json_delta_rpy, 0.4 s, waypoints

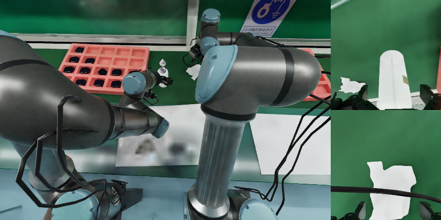R 724 -158 12, 0 0 -100, 73 69 0, 87. L 599 49 74, 66 -26 -71, 37 93 0, 88. Camera 82 -11 752, 43 4 -90, 5 -100 -3

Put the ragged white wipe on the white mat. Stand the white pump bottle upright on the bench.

{"right": {"position": {"x": 0.2, "y": -2.0, "z": -17.5}, "rotation": {"roll": 0.0, "pitch": 0.1, "yaw": 0.1}, "grip": 0.91}, "left": {"position": {"x": 14.6, "y": -4.7, "z": -16.4}, "rotation": {"roll": 0.1, "pitch": 0.0, "yaw": 0.0}, "grip": 0.91}}
